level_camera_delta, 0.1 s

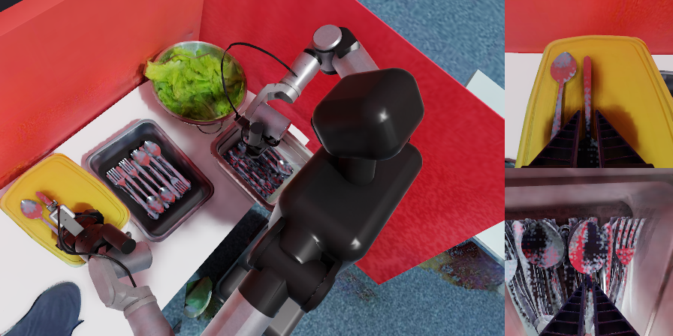R 283 1116 512, 12 99 13, 67 -17 72, 13. L -275 1028 224, -63 60 49, 61 0 79, 23. Camera 1176, 21 91 36, 97 -22 0

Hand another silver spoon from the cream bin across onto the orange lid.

R500500500500500500487 L500500500500500500501
